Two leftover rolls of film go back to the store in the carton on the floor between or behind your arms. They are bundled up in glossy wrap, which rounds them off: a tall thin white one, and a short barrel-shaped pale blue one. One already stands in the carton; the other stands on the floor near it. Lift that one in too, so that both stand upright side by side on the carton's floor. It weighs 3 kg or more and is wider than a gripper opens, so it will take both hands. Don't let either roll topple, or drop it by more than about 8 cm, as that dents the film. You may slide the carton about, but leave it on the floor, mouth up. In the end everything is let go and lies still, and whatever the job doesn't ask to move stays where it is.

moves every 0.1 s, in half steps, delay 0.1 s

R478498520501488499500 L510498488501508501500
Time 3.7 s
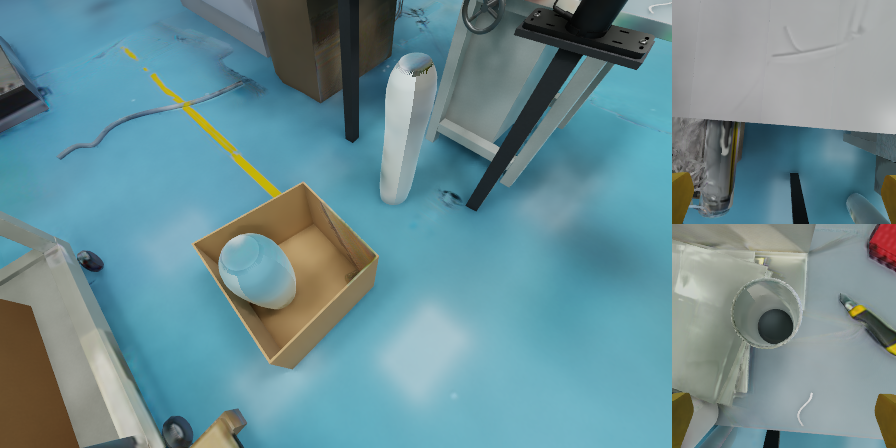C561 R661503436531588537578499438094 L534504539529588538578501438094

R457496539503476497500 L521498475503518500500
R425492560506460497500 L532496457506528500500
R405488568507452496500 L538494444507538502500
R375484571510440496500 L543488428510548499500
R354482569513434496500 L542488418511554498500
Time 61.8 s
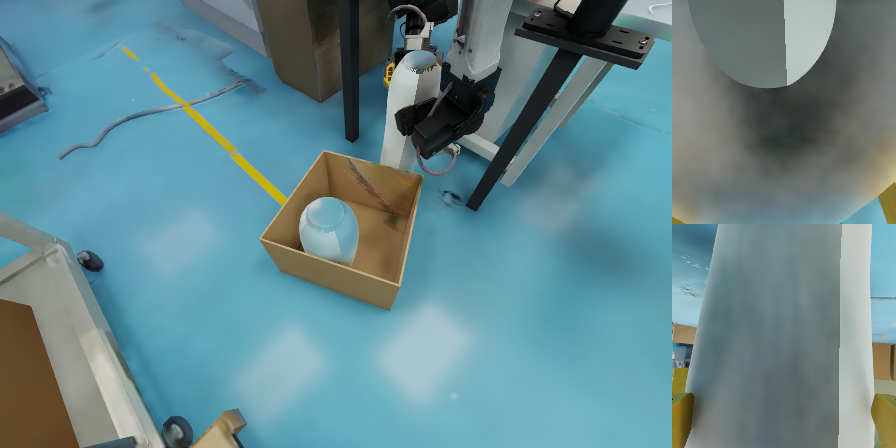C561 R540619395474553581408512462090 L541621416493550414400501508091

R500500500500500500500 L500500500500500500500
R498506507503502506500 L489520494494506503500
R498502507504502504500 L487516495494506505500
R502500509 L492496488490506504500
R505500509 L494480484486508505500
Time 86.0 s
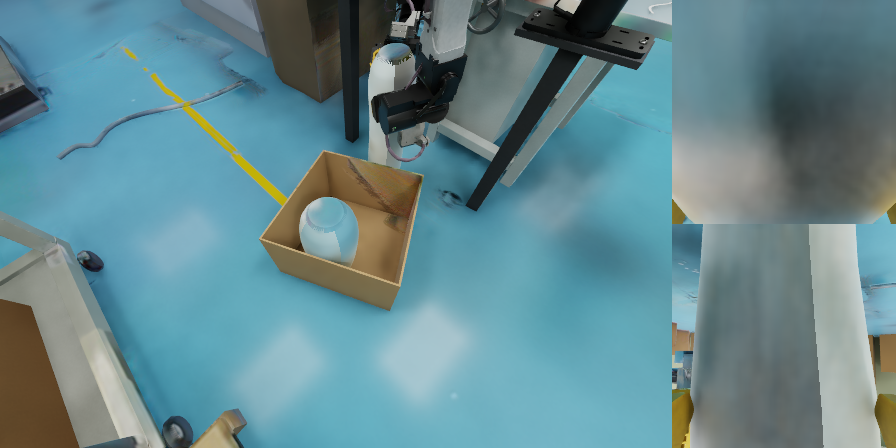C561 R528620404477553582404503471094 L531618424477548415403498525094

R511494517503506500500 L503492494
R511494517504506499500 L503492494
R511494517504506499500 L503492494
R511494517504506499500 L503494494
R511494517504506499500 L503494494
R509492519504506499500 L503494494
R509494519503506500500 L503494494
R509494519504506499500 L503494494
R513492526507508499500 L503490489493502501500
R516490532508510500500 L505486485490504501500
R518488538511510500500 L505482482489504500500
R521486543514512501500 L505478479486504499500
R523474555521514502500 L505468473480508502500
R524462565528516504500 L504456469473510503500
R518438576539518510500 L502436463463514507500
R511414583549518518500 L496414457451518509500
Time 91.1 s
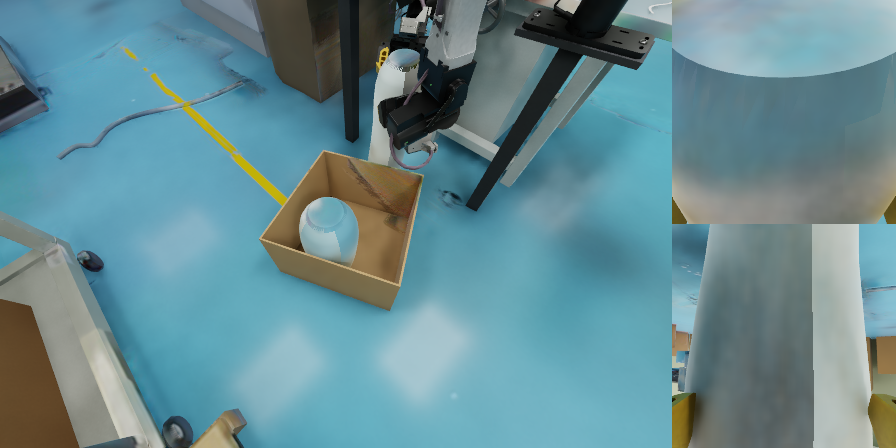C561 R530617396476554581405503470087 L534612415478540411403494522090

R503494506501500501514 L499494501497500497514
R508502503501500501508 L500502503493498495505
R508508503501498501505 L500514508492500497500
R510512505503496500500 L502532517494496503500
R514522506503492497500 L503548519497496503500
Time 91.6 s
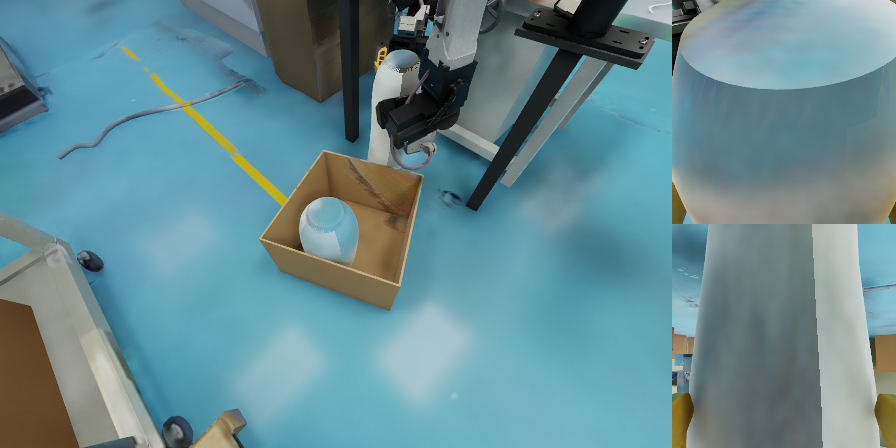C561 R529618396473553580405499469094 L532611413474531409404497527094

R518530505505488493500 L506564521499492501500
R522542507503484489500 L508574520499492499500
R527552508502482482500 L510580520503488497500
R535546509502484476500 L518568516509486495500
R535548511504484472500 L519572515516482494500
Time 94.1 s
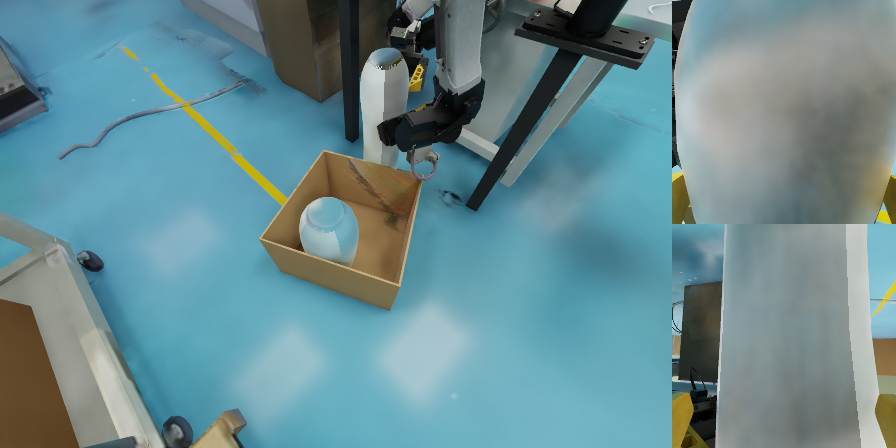C561 R530630397461553575412504452094 L527617417459502409409499541095

L515588516546468488500
L515588516547468489500
L515588516547468489500
L516588515546468488500
L516588515546468488500
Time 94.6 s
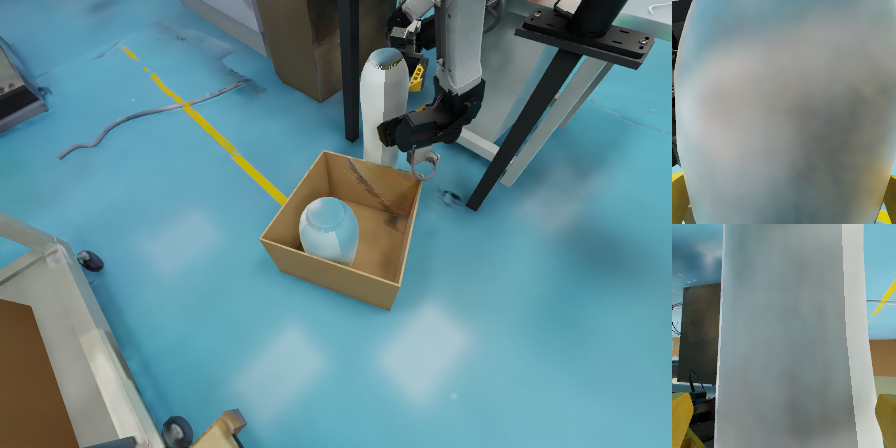C561 R530630397461554575412503452094 L527617417459502409409499541095

R500500500 L500500500500500500500
hold
L503504500
hold
L494500505
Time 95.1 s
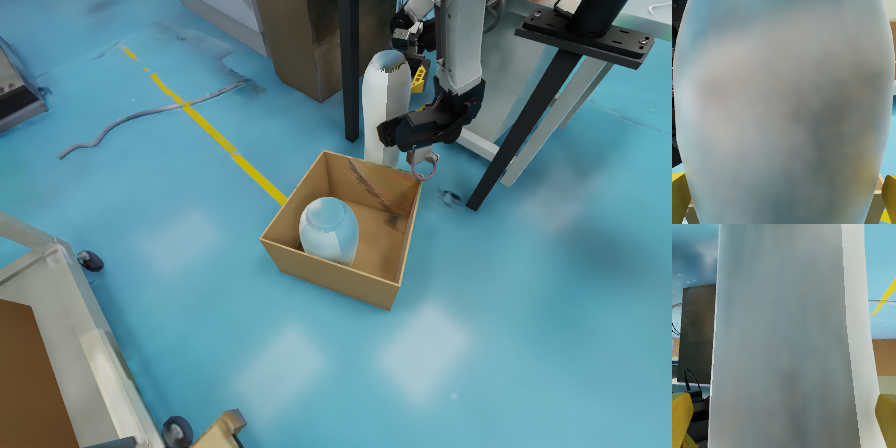C561 R529630397461554575412503452094 L528618417459502409409500541095

L493500507
L491500508
L491502508
L491502508
L491502505
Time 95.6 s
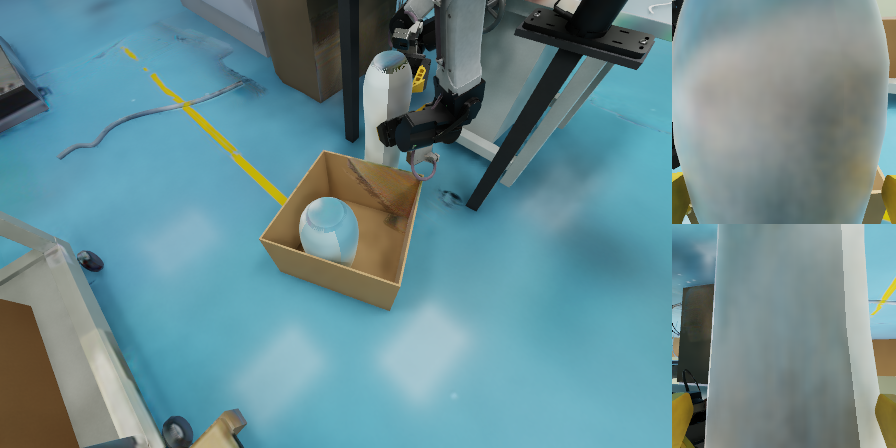C561 R529630397461554575412503452094 L528618417459502409409500541095

L491502505
L493502504
L496504504
L494504503
L494502503
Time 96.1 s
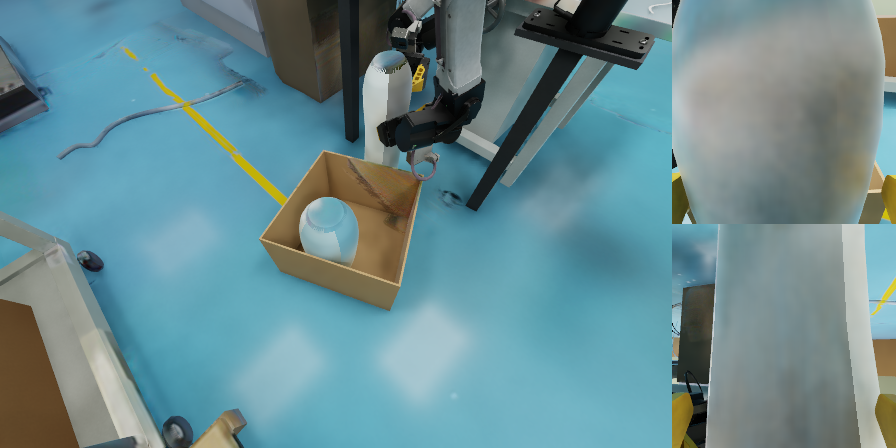C561 R529630397461554575412503452094 L528618417460503408408501540095

R504490480499504499500 L504502504507492502500
R509480462496506498500 L514500506514482501500
R501462442493510510500 L518502508521478500500
R485448433488516522500 L525510507527476500500
R474434439483522529500 L534512504526476490500
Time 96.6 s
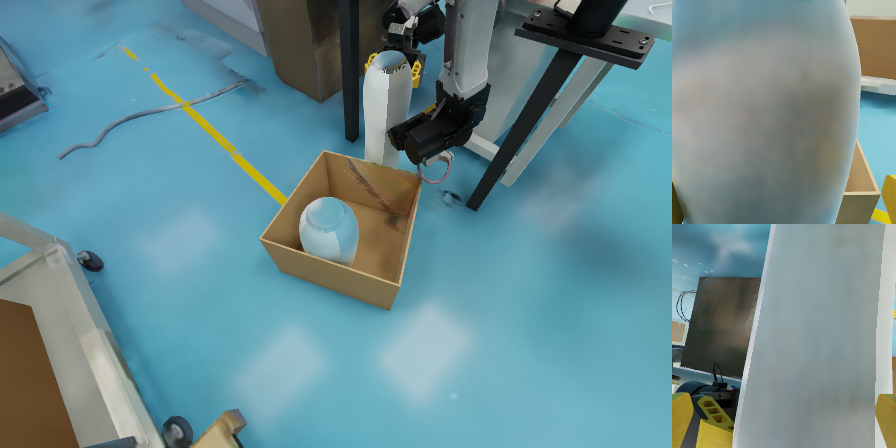C561 R536628394468554578414518452094 L525617420464506407407494536095

R477428454480526529500 L541510503524478478500
R484422468482528528500 L545516502521484473500
R488420473482528525500 L551524499518488470500
R502430493487518512500 L554532494510492464500
R511438515491512502500 L551538491507494464500
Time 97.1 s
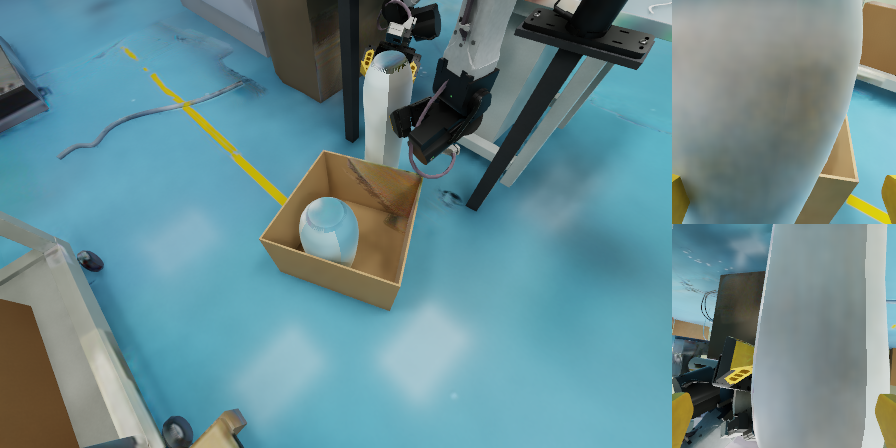C561 R537612388475554580408512463094 L524619423470518406405484527095

R527446532498506489500 L549544491504494469500
R542450546502502479500 L543550491504494475500
R547450552503500473500 L537552490505494479500
R542450549503498473500 L539548489505496479500
R524456529499498482500 L540540488505496482500
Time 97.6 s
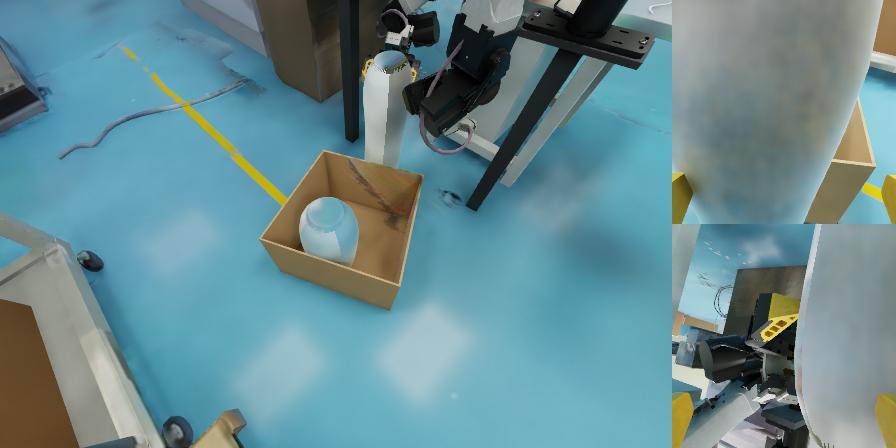C561 R545603396481554582409523464094 L525624423471520406404489527095

R509466513498500489500 L539534486505496482500
R501470501496502496500 L536526486505496482500
R500470500494504500500 L535522487505496482500
R500470500493504501500 L537518487504494483500
R501470501493504504500 L537518487504496483500
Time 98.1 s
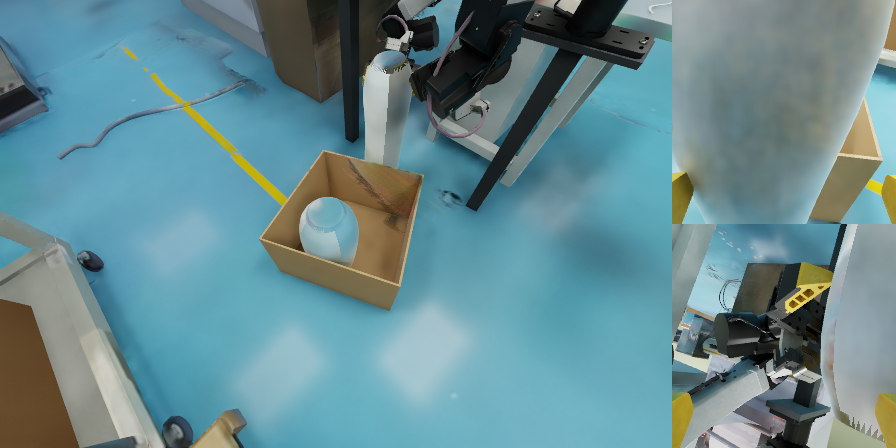C561 R547597398484555582412530463094 L526627423472520406404490527095

R497468500493504504500 L536518489505496485500
R493466498493504507500 L537516487505496485500
R489464497491504508500 L532510490503496486500
R489462497493504510500 L523506493502498487500
R493472498493504507500 L516500494500498492500
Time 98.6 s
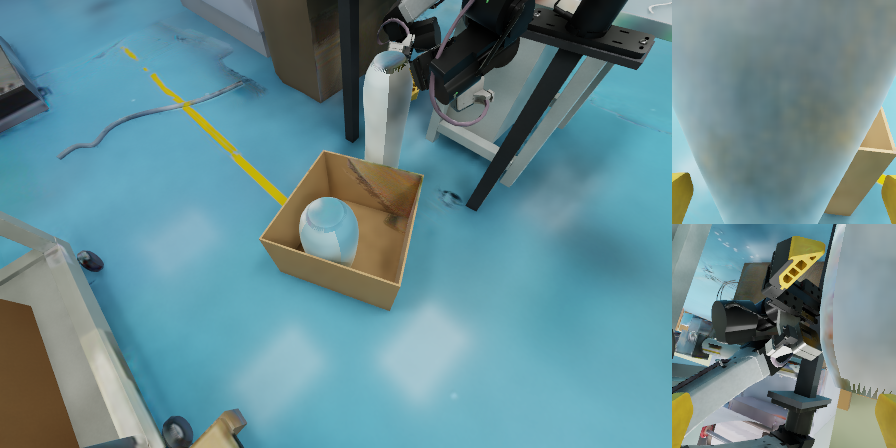C561 R546590398482556581411526462094 L528629422474524406403493525095

R493476498493504507500 L513496493499500493500
R494476500494504505500 L509496495
R494474500494504505500 L506496497
R494480500494504505500
R493482498493504507500
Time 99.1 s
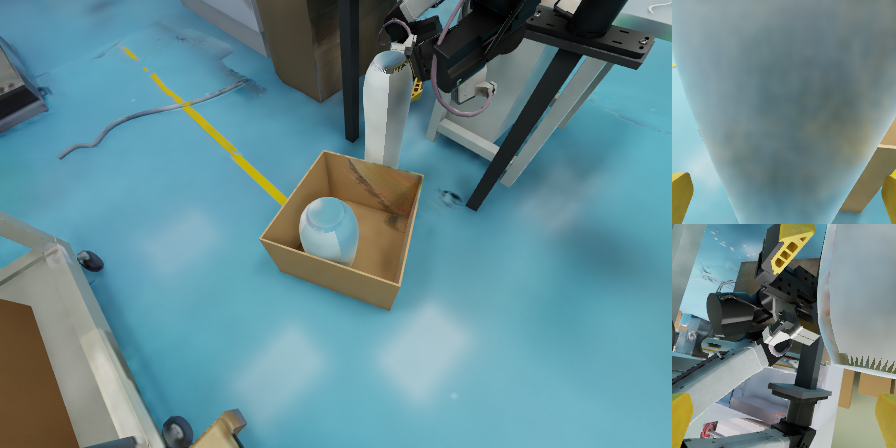C561 R546586397481557580411523462094 L530629421475525406403496524095

R494480500494504505500
R494476500494504505500
R493476498493504507500
R493482498493504507500
R494488500494504505500
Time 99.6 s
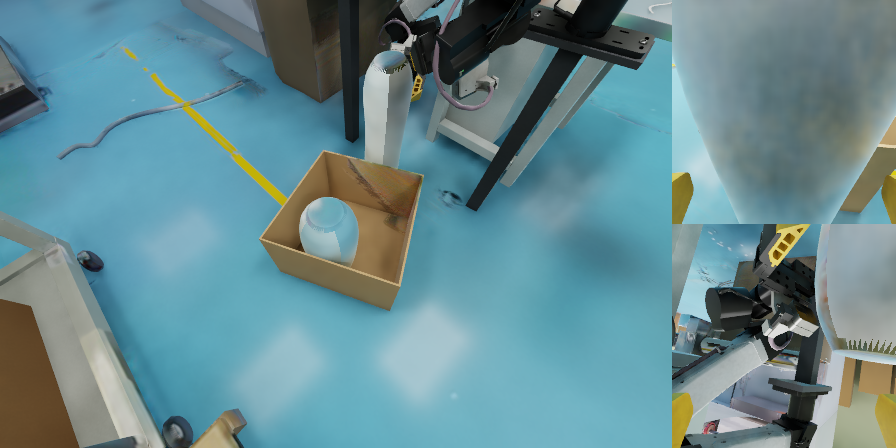C561 R545583397479558579410520462094 L530629422475525406403496525095

R496492501496504504500
R496492501
R496492501
R496492501
R496494501
R497496500
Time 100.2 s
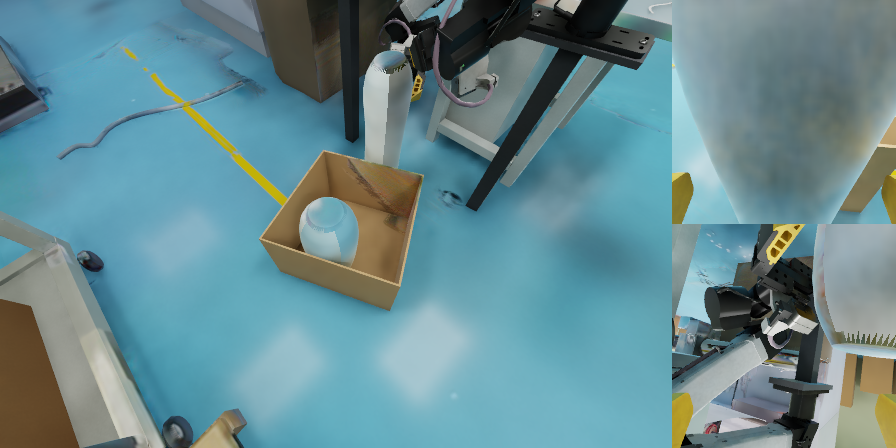C561 R545582397480558579410519462094 L530629422475525406403497525095

hold
hold
hold
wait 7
R486512491501500504500
R475524482501500507500
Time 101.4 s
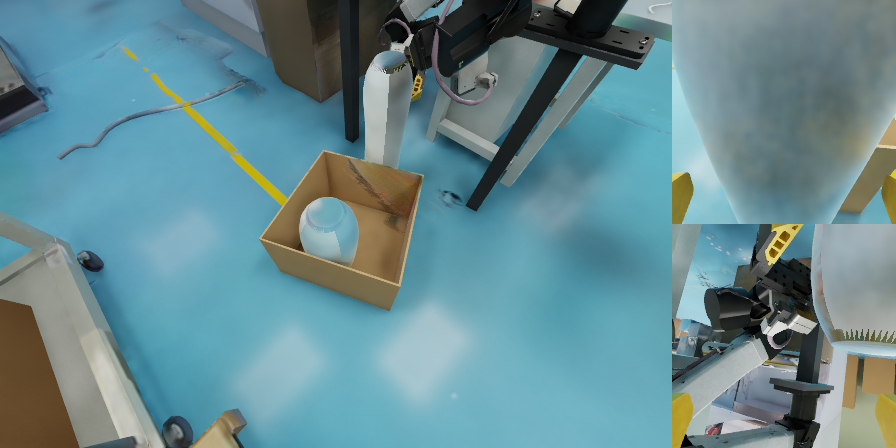C561 R544582396480559578409518463094 L530629421475524406403496525095

R462542473502500511500
R459554470505500512500
R456558464507500513500
R452560460508498517500
R463548469506498516500
